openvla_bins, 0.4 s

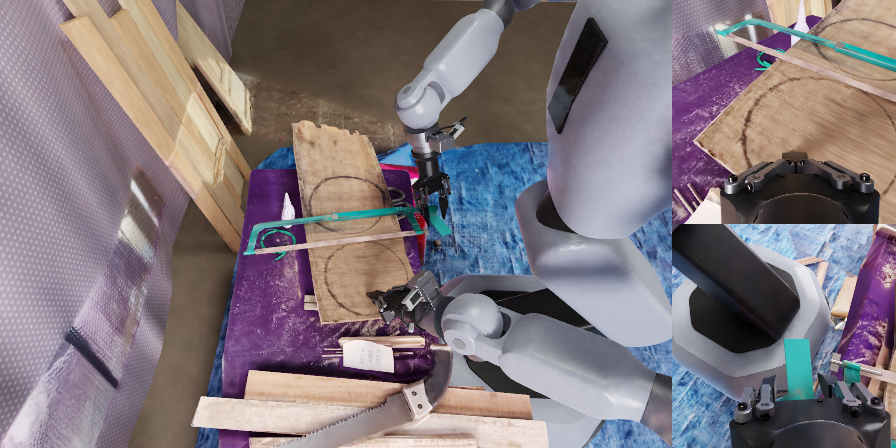R 252 -13 1124, 22 86 45, -87 39 -31, 47. L 72 157 987, -52 -3 86, 73 -54 42, 0. Camera 938, 0 -61 -79

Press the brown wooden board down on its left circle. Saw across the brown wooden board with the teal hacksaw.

124 112 120 128 128 128 148 128 126 127 128 128 128 0
